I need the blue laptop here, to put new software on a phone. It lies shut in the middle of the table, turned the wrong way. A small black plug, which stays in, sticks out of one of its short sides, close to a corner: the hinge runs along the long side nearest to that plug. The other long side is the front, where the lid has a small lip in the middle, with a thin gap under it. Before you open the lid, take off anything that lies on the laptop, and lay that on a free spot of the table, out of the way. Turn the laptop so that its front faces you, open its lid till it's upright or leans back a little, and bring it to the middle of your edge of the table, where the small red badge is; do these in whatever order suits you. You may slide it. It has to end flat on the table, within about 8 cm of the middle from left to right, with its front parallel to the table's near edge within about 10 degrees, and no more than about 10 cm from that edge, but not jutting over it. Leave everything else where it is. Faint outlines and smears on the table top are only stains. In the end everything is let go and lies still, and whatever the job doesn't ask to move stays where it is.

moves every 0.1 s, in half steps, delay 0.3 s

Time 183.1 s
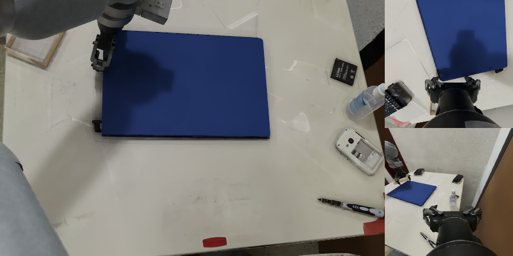C570 R631676310469559575593504536102e638635166 L489715360486599506479502402095e452590298

L508506461494494499500
L508506461494494499500
L508506461494494499500
L508506461494494499500e496490497
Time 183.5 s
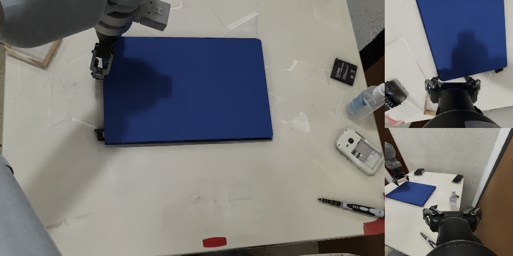C570 R631676310469559575593504536102e638635166 L489715356486599505483502401095e449590297

L508506461496496499500e496488499
L508506459494496499500
L509506457494494499500
L508506459494494499500
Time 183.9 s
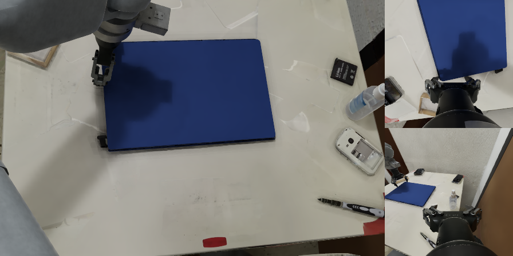C570 R631676310469559575593504536102e638635166 L489715352486599504489503401096e448589296

L508506459495496497500
L508506459495494497500e498488498
L508506459494494499500e513466509
L509506457494496501500
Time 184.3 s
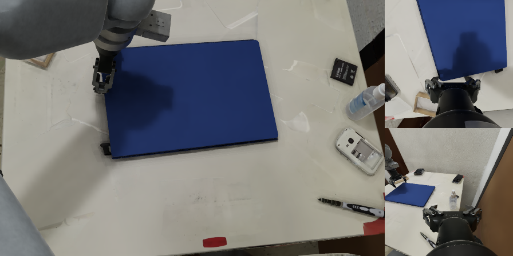C570 R631676310469559575593504536102e638635166 L489715348485599504493503400095e447588295

L509504457494496501500
L508504459494496499500
L508504461496496499500
L508504461496494499500e522464511
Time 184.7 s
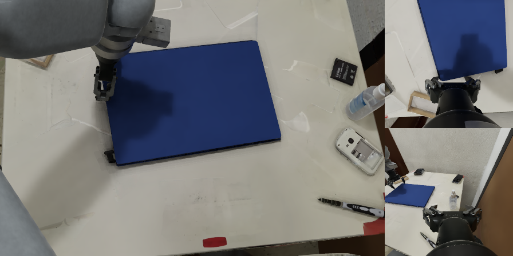C570 R631676310469559575593504536102e638635166 L489715344486599503498502400096e448582296

L508502459494496499500
L508502461494496499500
L510502461494494499500e519476508
L508504461494494499500e521474508
